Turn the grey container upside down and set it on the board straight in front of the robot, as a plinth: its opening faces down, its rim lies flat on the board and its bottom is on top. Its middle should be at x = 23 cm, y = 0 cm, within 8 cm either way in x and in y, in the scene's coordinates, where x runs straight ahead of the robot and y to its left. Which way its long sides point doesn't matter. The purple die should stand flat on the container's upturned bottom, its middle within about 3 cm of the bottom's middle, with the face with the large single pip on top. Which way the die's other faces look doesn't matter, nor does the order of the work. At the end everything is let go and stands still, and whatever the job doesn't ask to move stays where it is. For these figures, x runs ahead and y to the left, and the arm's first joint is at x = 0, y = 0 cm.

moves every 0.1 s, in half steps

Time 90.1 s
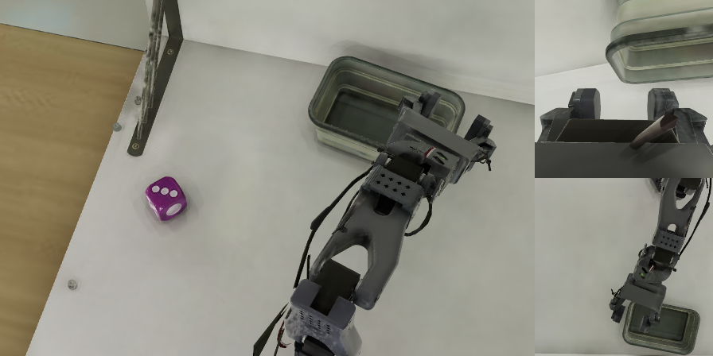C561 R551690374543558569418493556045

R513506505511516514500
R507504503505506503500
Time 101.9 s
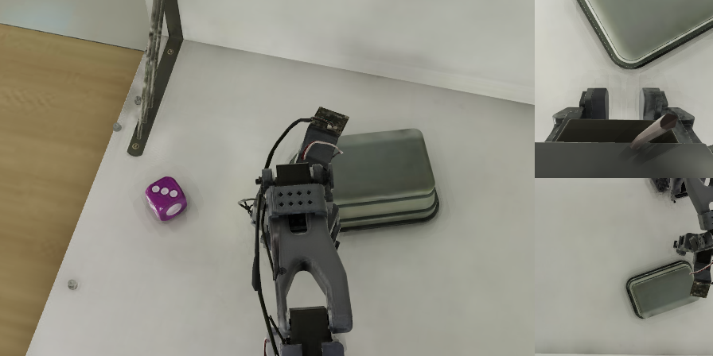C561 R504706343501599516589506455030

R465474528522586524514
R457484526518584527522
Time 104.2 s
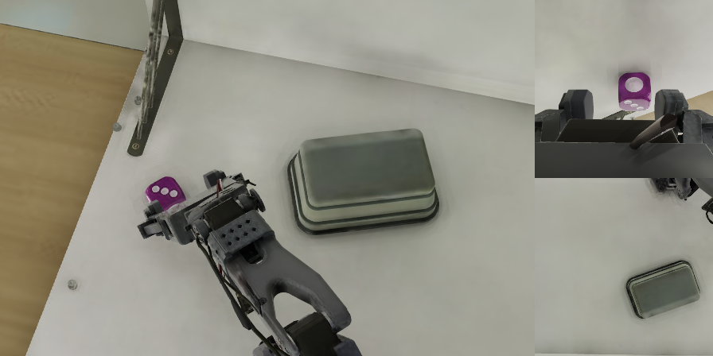C561 R473702354471582549414501448058

R464542520500492500500
R473544518498494498500
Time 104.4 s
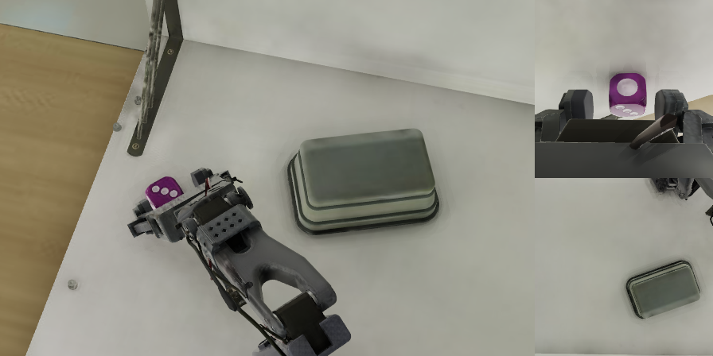C561 R470706356470582549416501446058

R484542518
R491528514
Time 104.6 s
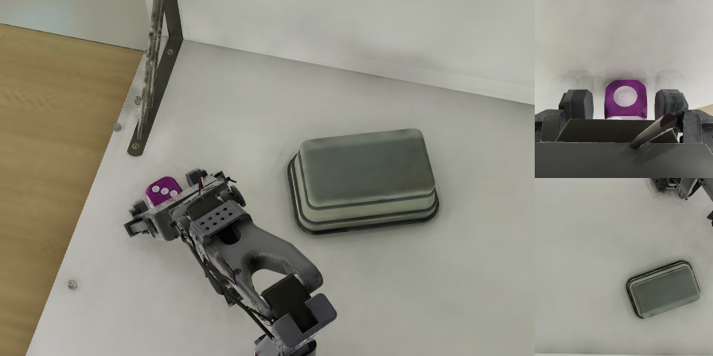C561 R468710358470582548416501446058

R495516507
R499506504500500500460
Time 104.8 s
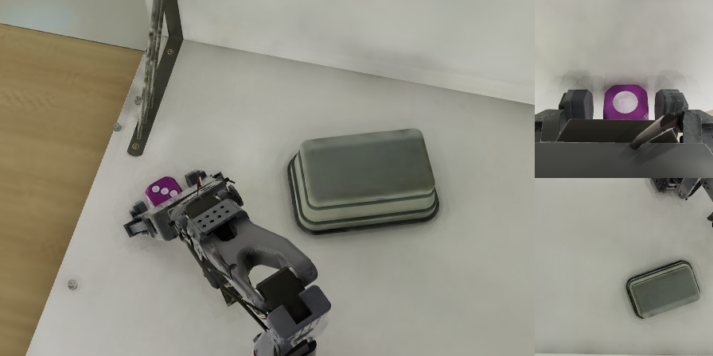C561 R468711358470583548416501446055

R498502502500500500460
R500502502500500500460
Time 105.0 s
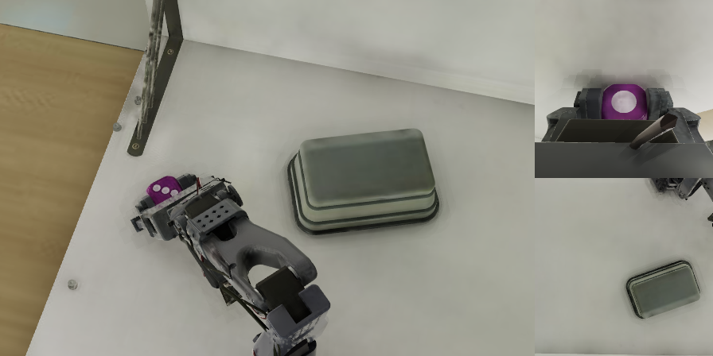C561 R468711358470582548416501446036

R500502502500500500463
R500500502500500500464
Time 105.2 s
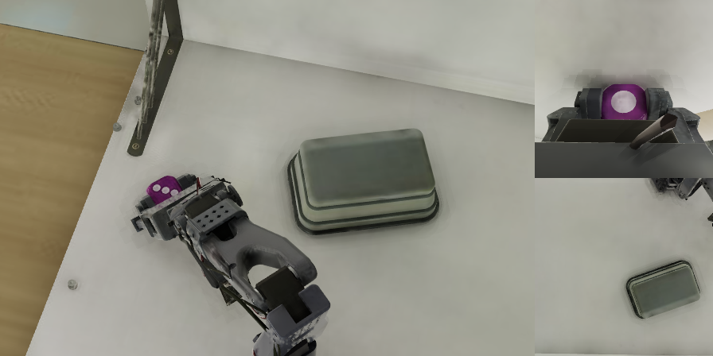C561 R468711358470582548416501446036

R500502502500500500464
R500488502504496499464
R502474502507492496490
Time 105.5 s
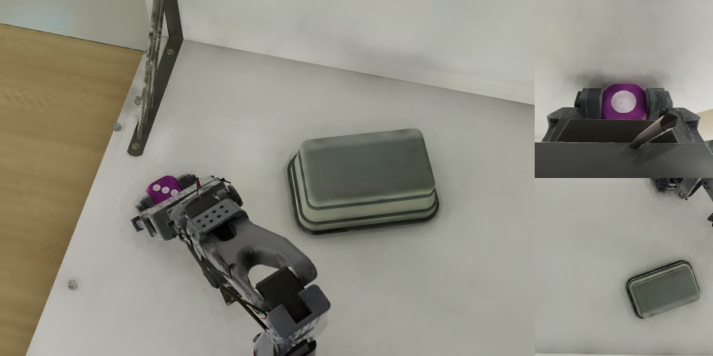C561 R468710358470582548417502445036

R508450506520478489490
R513428513531468485490
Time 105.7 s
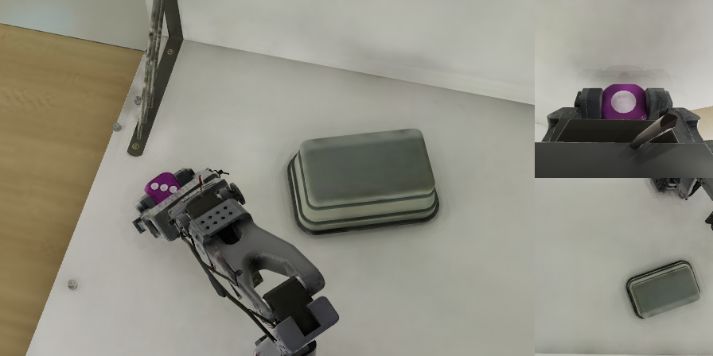C561 R468705358469580551424511436036

R532426526538460469490
R553436533541454454490
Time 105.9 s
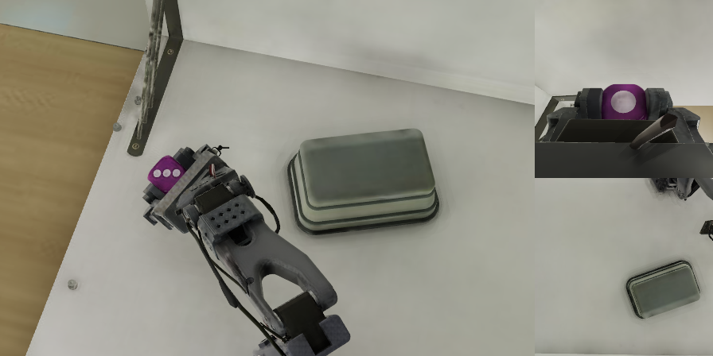C561 R472699360470577556441531426036

R568446536537454445490
R573448533535452439490
